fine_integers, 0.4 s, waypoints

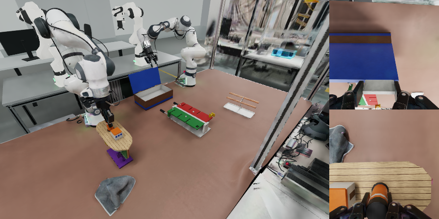R 371 -546 239, 6 -1 -100, -100 -4 -6, 31. L -129 129 283, 57 2 -82, -5 100 -1, 51. Camera 1050 -716 775, -63 52 -58, 64 77 0
37104,-54611,23863,-22345,21537,-745,3077,-12867,12884,28305,-627,25315,112,5146

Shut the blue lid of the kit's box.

37132,-54723,21930,-22337,21619,-679,1815,-12867,12884,28306,-627,25315,112,1100
